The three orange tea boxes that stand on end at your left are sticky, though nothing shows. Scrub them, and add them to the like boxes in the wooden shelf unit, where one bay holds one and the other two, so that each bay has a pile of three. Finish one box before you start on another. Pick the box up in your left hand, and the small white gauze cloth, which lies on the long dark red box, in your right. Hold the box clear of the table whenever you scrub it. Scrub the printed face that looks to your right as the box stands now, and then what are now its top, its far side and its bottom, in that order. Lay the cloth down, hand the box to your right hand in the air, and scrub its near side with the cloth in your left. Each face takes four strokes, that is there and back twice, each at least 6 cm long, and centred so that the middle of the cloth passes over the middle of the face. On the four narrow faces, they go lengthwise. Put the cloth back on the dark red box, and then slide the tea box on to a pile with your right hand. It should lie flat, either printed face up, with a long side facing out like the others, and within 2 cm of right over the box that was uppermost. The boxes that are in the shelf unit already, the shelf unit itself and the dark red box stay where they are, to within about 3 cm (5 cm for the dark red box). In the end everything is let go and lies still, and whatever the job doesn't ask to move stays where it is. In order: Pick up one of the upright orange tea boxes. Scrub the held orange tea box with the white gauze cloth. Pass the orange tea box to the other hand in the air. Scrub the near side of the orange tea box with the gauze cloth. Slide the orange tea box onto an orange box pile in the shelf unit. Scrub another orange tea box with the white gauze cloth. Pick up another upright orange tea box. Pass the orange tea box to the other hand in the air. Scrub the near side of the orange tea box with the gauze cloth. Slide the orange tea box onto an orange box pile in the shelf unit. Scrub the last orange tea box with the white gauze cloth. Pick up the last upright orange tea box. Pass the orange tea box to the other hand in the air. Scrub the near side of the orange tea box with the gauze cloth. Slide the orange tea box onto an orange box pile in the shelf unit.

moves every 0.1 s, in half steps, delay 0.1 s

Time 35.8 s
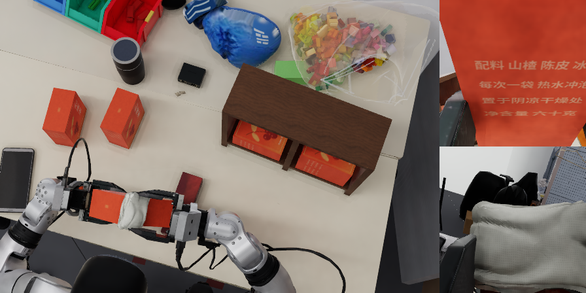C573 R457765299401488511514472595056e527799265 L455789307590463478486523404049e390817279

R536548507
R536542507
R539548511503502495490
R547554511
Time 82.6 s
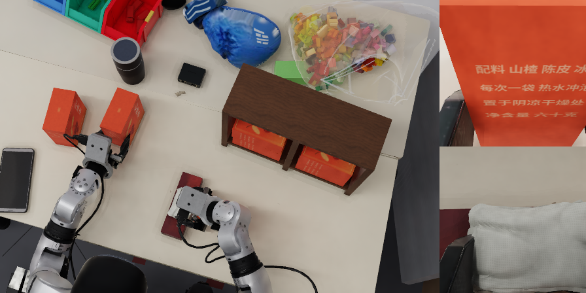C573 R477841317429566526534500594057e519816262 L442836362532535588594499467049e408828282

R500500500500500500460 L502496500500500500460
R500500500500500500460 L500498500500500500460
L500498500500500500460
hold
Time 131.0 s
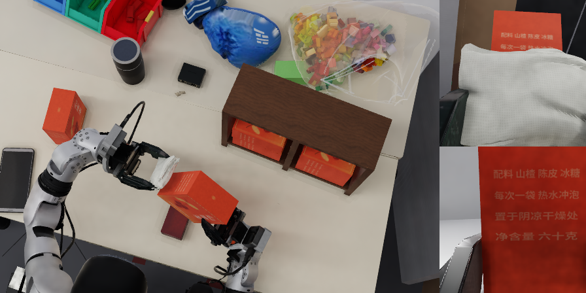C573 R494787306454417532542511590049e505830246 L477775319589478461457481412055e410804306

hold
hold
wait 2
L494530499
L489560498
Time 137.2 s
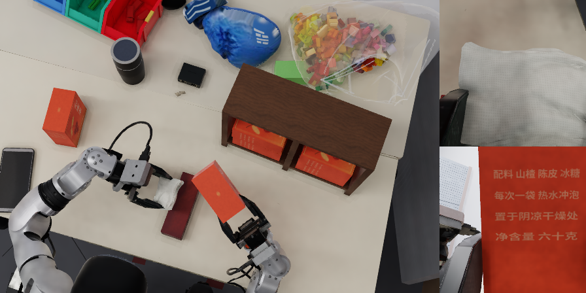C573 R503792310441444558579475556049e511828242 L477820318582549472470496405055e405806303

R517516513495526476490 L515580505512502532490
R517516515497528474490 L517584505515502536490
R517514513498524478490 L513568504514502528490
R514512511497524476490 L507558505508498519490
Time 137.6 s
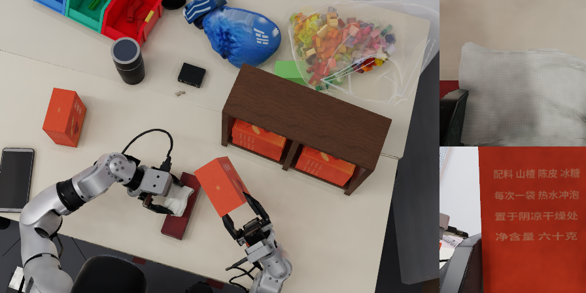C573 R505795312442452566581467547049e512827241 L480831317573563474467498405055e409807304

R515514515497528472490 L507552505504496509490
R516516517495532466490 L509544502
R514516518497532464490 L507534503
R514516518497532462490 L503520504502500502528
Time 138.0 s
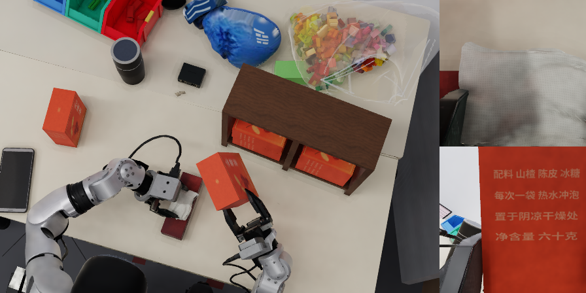C573 R506798316446465576580452535049e513827241 L482839317570567475468498405055e412808304

R514516518495532462490 L501514504502500502528
R514516518495532462490 L499510504500498502523
R514516518495532464490 L498508502500498502505
R513514516497532464490 L498506502
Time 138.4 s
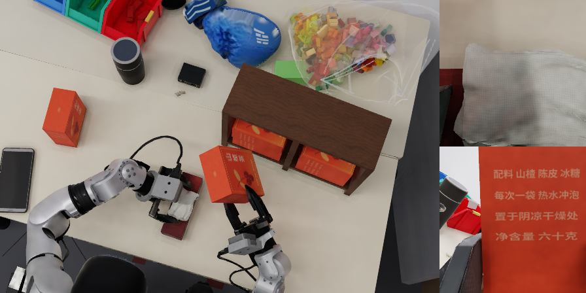C573 R507800319453478585573435523049e513826240 L482840317570567475468499405081e413809304

R513514516495532462490 L498506502
R511514514495532462490 L498506502
R509512515495530462490 L498504500
R509512513497530462490
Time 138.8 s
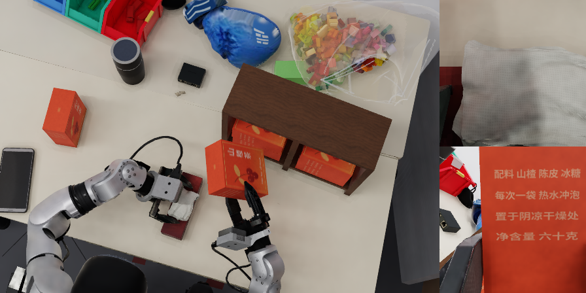C573 R508802322464489593560421514049e513826239 L482841317569568476468499405081e413809304

R511512512496528460490
R511510512496528460490
R511510512496528460490
R510506510496528460490
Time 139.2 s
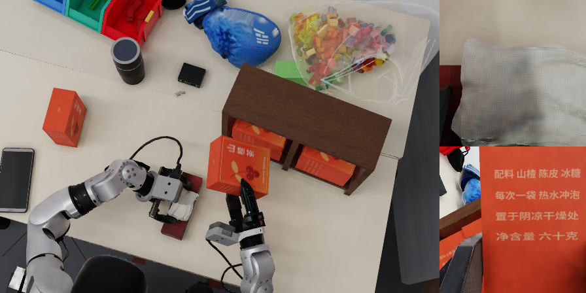C573 R509804324476498597542409509049e513826239 L482841317570568476468499405081e413809304

R510502510498528460490
R510500510500528459490
R512502508500528459490
R512502510500526459490
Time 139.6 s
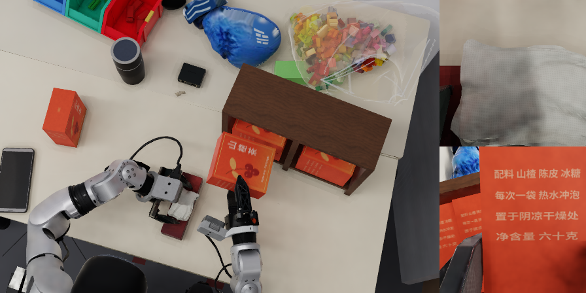C573 R509805325489504599520402506049e513826240 L482841317570568476468499405081e413809304

R512500510500526459490
R512498508501518473490
R511498502501512485490
R510498500501506496490
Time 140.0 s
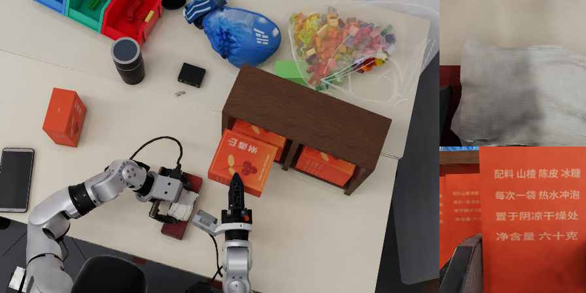C573 R509805327498505600503400505049e513826242 L482841317570568476469499405081e413809304

R510496500
R510496500
R510496500
R510496498
R508496498
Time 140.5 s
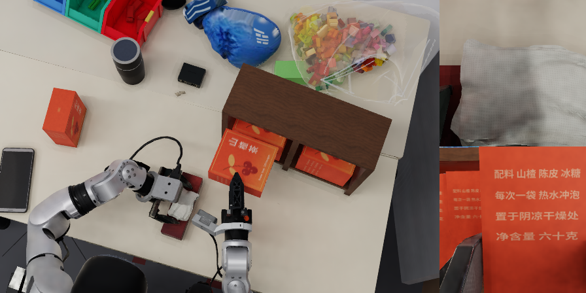C573 R510805327499505600503400505049e513826242 L482841317570568476469499405081e413809304

R506498499
hold
hold
hold
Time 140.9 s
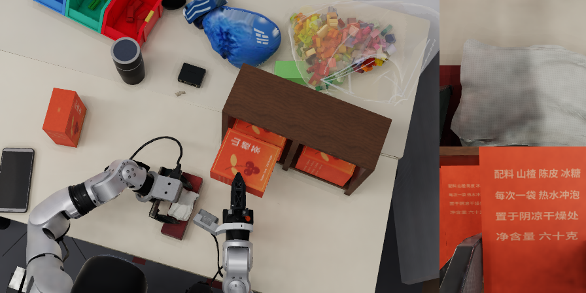C573 R511805327500504600502400504049e514826243 L482841317570568476469499405081e412809304

hold
R512504528 L485486505
R523504557 L471470510502496498500
R528506568 L465464511
R526514570 L465462509498484492500
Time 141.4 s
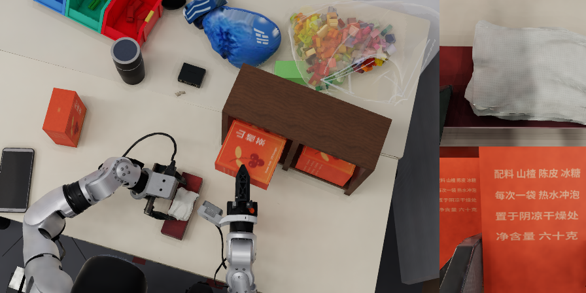C573 R515804334502503600501400503049e515825248 L478838320570569479471501404081e409808303

R526516572 L460466512500472490500
R519512557 L467472510500474492500
R517514544 L462470512502470489500
R514512538 L451470518504464489500
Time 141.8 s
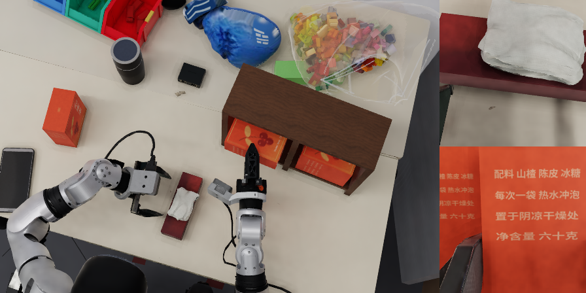C573 R519807344502505600502400505049e516822256 L471834322575566491486502401081e400807299

R508506533 L431470524504456487500
R507508525 L432466526506458487500
R501504514 L455472519506472489500
R498504509 L453474521506472489500
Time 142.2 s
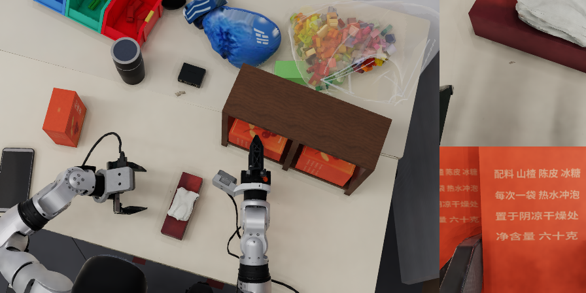C573 R520808348501504600501400504049e517820259 L458831326577562511512503401081e391807291

R497504505 L443478523506468489500
R496502503 L449482520504472491500
R496502503498500502522 L450476524510472490500
R496500503498500502522 L442478528510468488500
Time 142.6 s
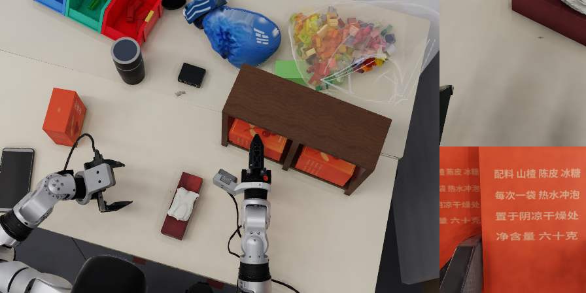C573 R521808348501504600501400504050e517820259 L449829329576559526529504404081e385807284

R496500503498500502519 L447484523508472490500
R492498489 L446478527510470490500
R489498476 L438482526510466490500
R489496476 L449486520506472491500
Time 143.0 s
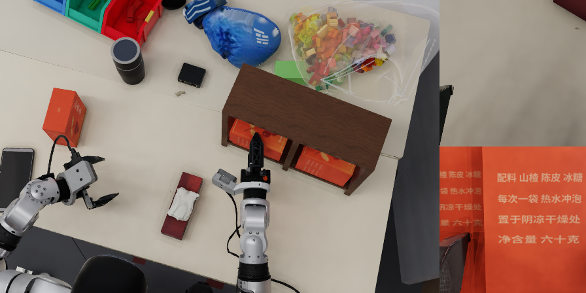C573 R519808347501505600502400505069e516821258 L437829333571556542548505413081e382808276

R492494471 L448484524510470490500
R497496462 L438488526510466490500
R498496470 L449494518506474491500
R500492482 L445492523509470492500
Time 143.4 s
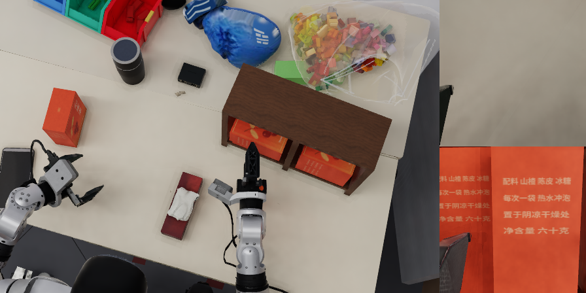C573 R518808342501505600502400505069e516822254 L428828336565551557564504423081e382810270

R504496491 L438498526509464492500
R507500493500502500460 L428504526508454490500
R505502495500502500460 L428502528511454492500
R503502495500500500468 L436504525511454492500
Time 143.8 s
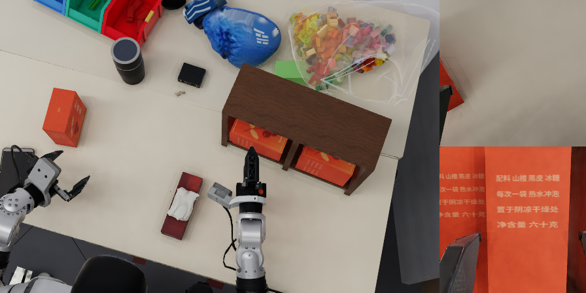C573 R518807341501504600502400504037e516823253 L417828340552545572580503440081e383813265

R503502495500500500487 L441506524509454492500
R507502507 L451508522509452492500
R512500518 L459508518509454492500
R516502529 L472510514507454493500
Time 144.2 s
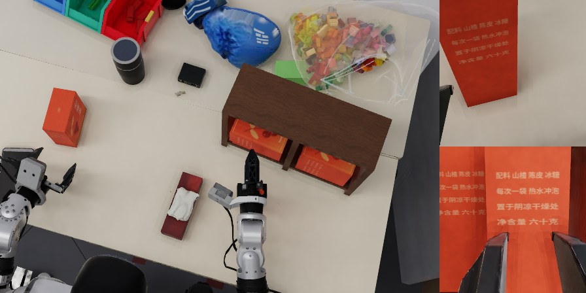C573 R519807342501504600502400504025e517822254 L409829345532537587594500466081e387819262

R517504535 L480512512505454493500
R515506534 L493510505502472498500
R514510530 L500510498498488502500
R510508522 L501508496
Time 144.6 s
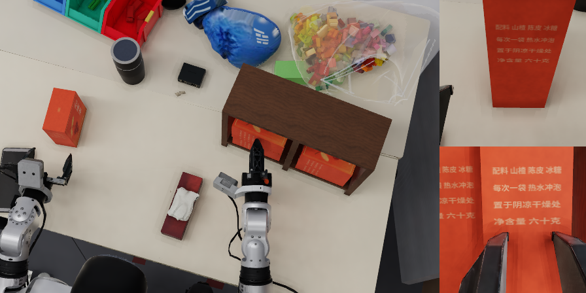C573 R521807347501503600502400503025e517820258 L405829347515534593599497485081e392824262

R507506517 L505508495
R496504489 L505508495
R484502460 L505508495
R472498438493494505500 L503506495
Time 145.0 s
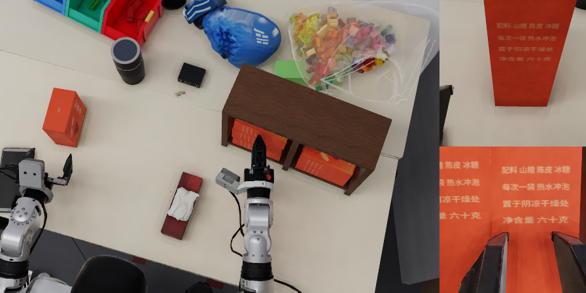C573 R521809346501506600503400506025e518820257 L406829347515534593599498485081e392824262

R466490431490488510500 L502504498
R465490437483480518540
R466494443478474523540
R468498449474472523540
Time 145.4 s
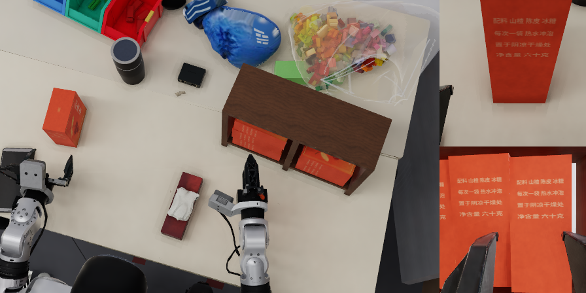C573 R516809335491515598510402516057e519821249 L406830346515535593599499485081e392824262

R466504452472472524525
R464506454470472524513
R467510456468474525500
R465514458464474523500
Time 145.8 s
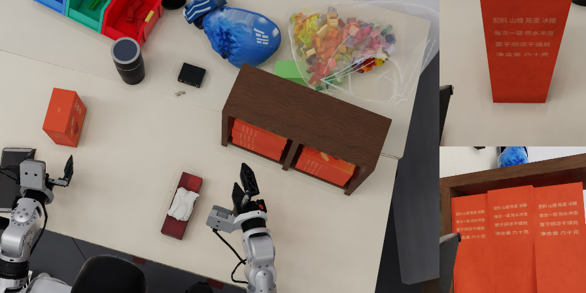C573 R509810327472530591519409536081e522819245 L406830346515535593599499485081e392824262

R466518460463476521500
R464520464461480522500
R463520468461480520500
R462522473459482520500
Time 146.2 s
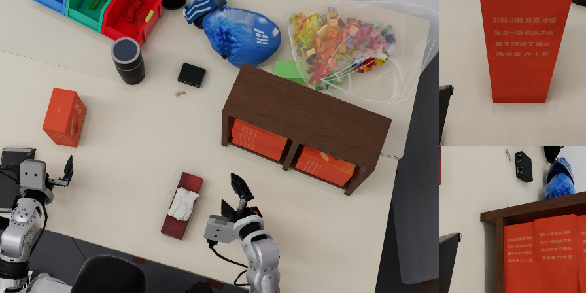C573 R503813321456544578523421557081e524817245 L406830346515535593599499485081e392824262

R460528475457484519500
R459534479455486519500
R460536483455488519500
R463540487452490517500
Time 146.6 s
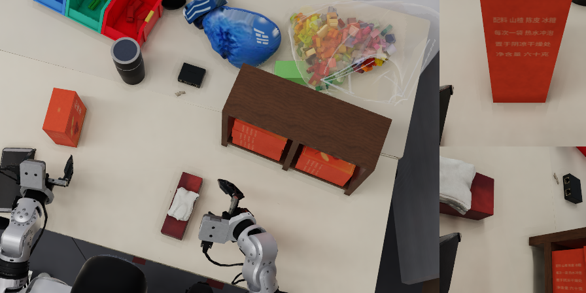C573 R495817317444556561523440576081e524815249 L406830346515535593599499485081e392824262

R466544490452494517500
R466544494451496518500
R467544496452498517500
R479532498466500513500
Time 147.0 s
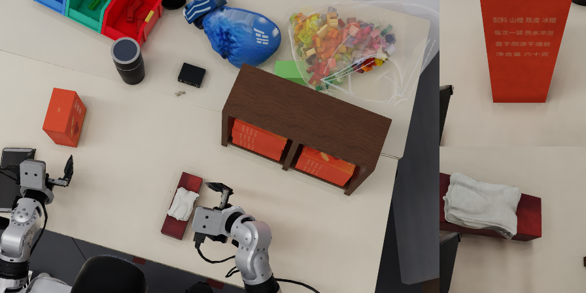C573 R489823315436564543525464590081e524814254 L406830346515535593599499485081e392824262

R484532499470502512500e503486516
R486526501472504512500e505484515
R486526503471504510500
R490520502477504509500
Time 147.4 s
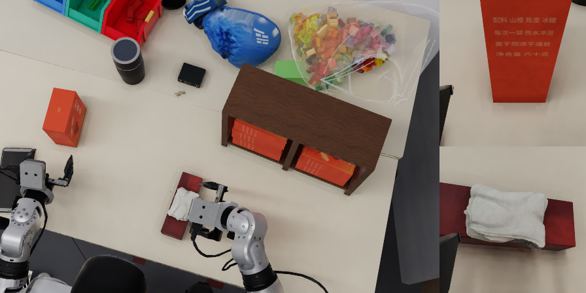C573 R486827315433566533527480594081e524812258 L406830346515535593599499485081e392824262

R493518503481504508500
R494516501481504508500
R493516503481504508500
R494516503479504508500
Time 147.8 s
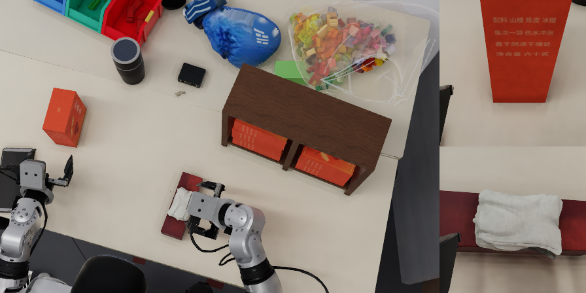C573 R484830315430566527529491595081e523812260 L406830346515535593599499485081e392824262

R494516503481504508500e502490512
R498510502489504506500e505490505
R500506500494502503500
hold
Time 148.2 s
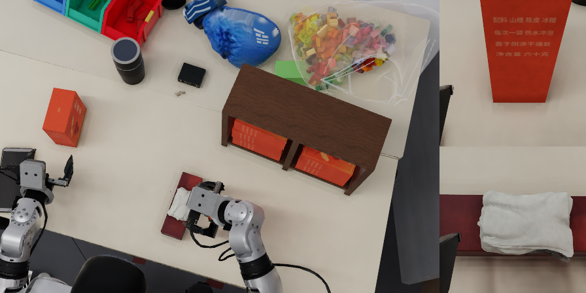C573 R483832315429566523531499595081e523811262 L406830346515535593599499485081e392824262

hold
R503500504
R503500504
hold
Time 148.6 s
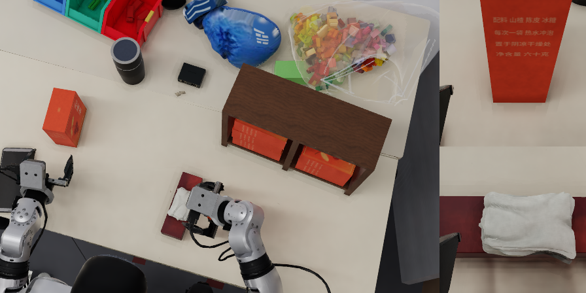C573 R483832315429566523531500595081e523811262 L406830346515535593599499485081e392824262

hold
hold
R487514507500504500500 L505510527
R474532511500510500500 L509520555500502500500
R477532509500508500500 L508520553
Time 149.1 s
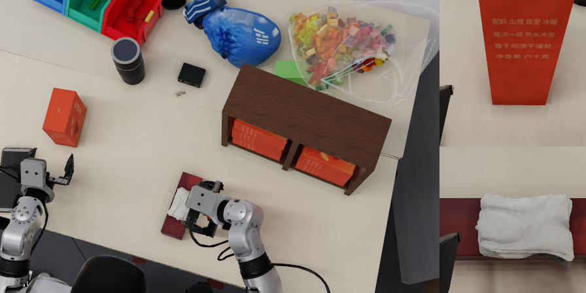C573 R481833316428565525533500595081e522812262 L407831350515535592599498485081e393824264

R485532505499506496500 L505518546
R489530504 L507514546
R489530504 L507510546
R493528503 L505508538
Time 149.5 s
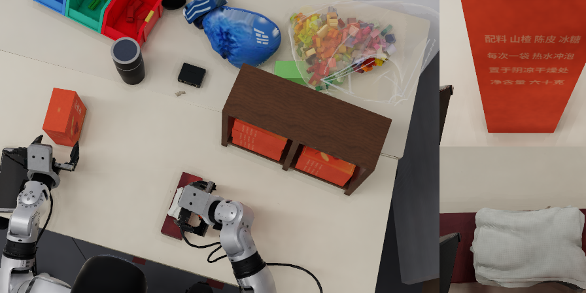C573 R478838317429565526535500594081e520815263 L408835358515536592599498485081e395824271

R496522501 L503504526
R496520501 L504498522
R498514500 L503494514
R498508498 L502490510
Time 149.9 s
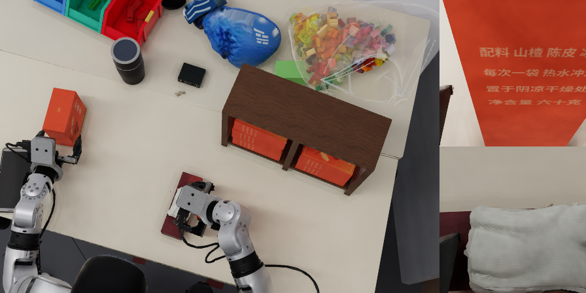C573 R477840318429566526535500594081e519816263 L408837361515537592599498485081e396824275

R500506498 L502488508506502501500
R500504498 L503486507506502501500
R500504498500500500460 L503484507506502501460
R500504498500500500460 L503488506504500499460
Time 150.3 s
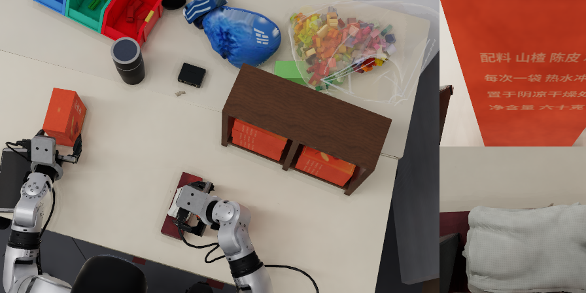C573 R477841318429566526535500594068e519816263 L408837362515536592599499484068e396824275

R500504498500500500460 L502492502502500500460
R500502500500500500460 L500496502502500500460
R500500500500500500460 L500496500502500500460
R500500500500500500460 L502496500502500500460
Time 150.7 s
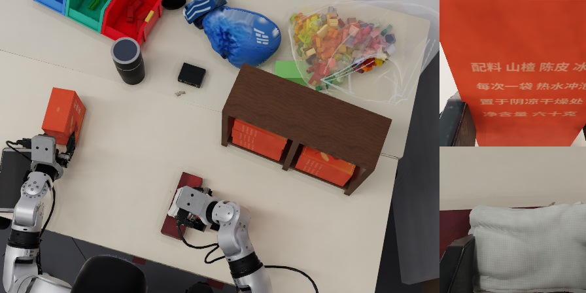C573 R477841318430566526535500594057e519816262 L409836362515536592599499484049e396824275

L500496500502500500460
hold
hold
R511484496502500500490 L503474495
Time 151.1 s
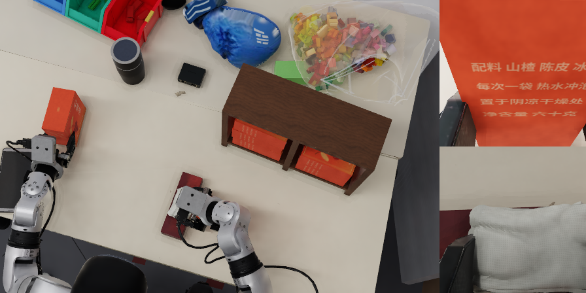C573 R477841318430566526535500594057e519816262 L409836362515535592599499484049e396824275

R522466490506500501490 L506452491
R524452487523500502490 L517440482498516498490
R516446487535500503490 L529442480495530495490
R506440491545498503490 L542446477495542493490
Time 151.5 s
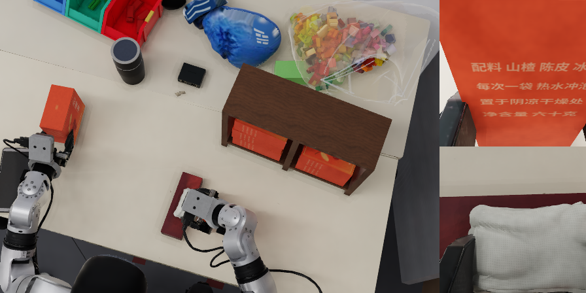C573 R481836316430564533536491593057e522815258 L411826360522533592597500477049e393822276

R505436493549498503490 L550454474492546491490
R499436494549498501490 L560458472493548493490
R497438493551498500490 L564460471491548494490
R491440496551496498490 L571468468489548496490
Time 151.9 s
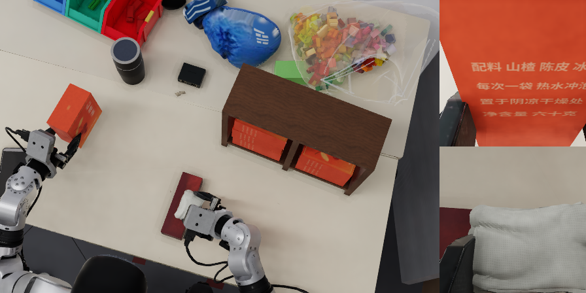C573 R481827315429551549536467587057e523817250 L420818356547534581587496451049e389816279

R491444498550496496490 L573474465487548498490
R488448500548496497490 L576484461486546501490
R484452501546494497490 L576488461486544501490
R488468500532496498490 L551498472488530500490
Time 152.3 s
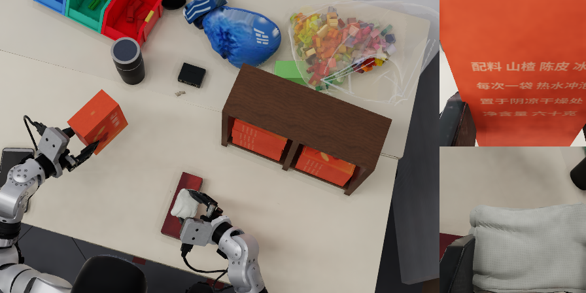C573 R480818315429537560533443575057e522819246 L434812351567537564570494429049e388811285

R488472502532496498490 L551500470486530503490
R485474505536496497490 L557498466485534505490
R487480505528494499490 L546498473487528505490
R487484507530494496490 L547506470483528505490
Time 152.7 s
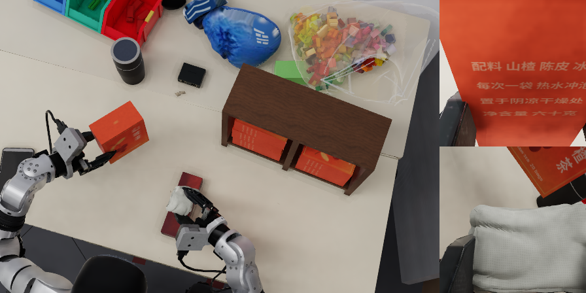C573 R478812316428525564531428562057e520820246 L445810345578541548555493417049e390808290

R483484509534492497490 L555508467481532506490
R485488507526494499490 L544504473485526505490
R483494509526492499490 L540512474481526508490
R482494512530492498490 L540514474481526508490
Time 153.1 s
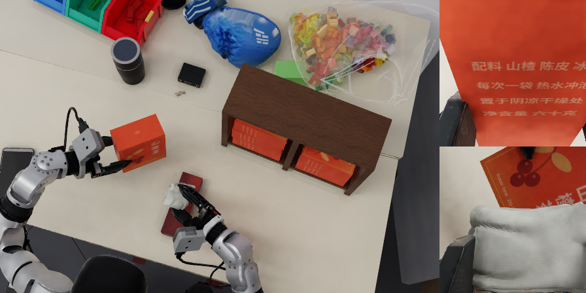C573 R476810318426515566529418550057e519822247 L453811340583547531540489409049e393804295

R482496512526492497490 L537508479483524505490
R484500511524492497490 L529516482481520508490
R486502513524492497490 L526514485481518508490
R486502513524492499490 L526512485483518507490
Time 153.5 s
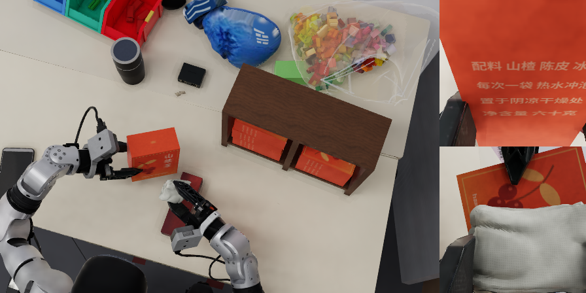C573 R474809321424506565526411538057e517823249 L460811336585551515527484405049e395802299

R488504511518494499490 L518512488485514505490
R491502504510496500490 L513510493487514505490
R494502501 L513508495487512505490
R496500499 L514504497489512504490
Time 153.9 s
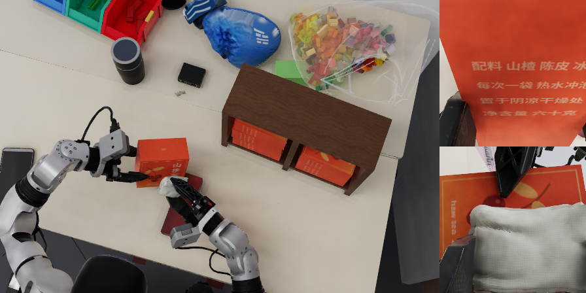C573 R473809323423500564524407529056e516823251 L463814333583555501517477404049e399800302

R496500499 L516504497488512502490
R493500497 L514502499488512502490
R494498499 L510500500490510502490
R496498499 L505498503494504501490
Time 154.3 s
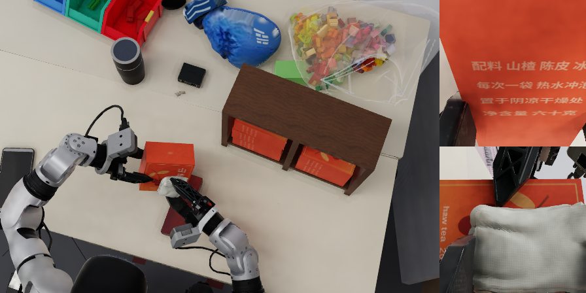C573 R472809323423500563524407529056e516823251 L466815332582557491510472405049e402798304

L503496504
L503492504
L503490504
L503490506
L503492504
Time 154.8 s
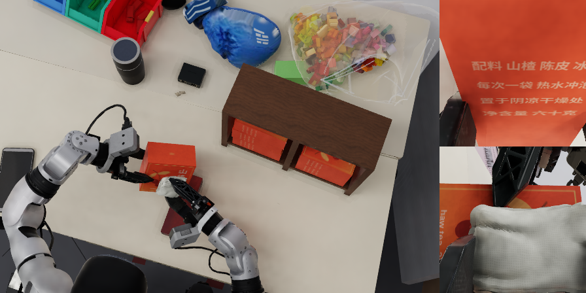C573 R472809323423500563524407529056e516823251 L466815332581557490509471405049e403797305

L500494502
hold
hold
hold
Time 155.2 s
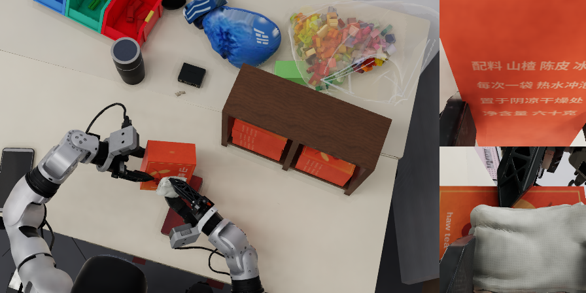C573 R472809322422500563524408529056e516823251 L466814333582557491509471405049e403797305

hold
hold
R506478519
R512456538
